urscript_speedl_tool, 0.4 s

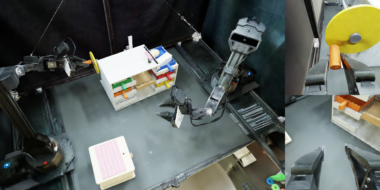R 74 753 475, -85 41 32, 33 -3 94, 36. L -292 736 747, 82 36 44, 47 -1 -88, 20. Camera 889, 0 80 59, 100 0 0

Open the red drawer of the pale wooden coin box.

speedl(in_tool([-0.017, -0.124, 0.022, 0.41, -0.05, -0.19]), a=5) # right
rq_move(127) # right
speedl(in_tool([0.058, 0.001, -0.021, 0.00, 0.00, 0.00]), a=5) # left
rq_move(205) # left
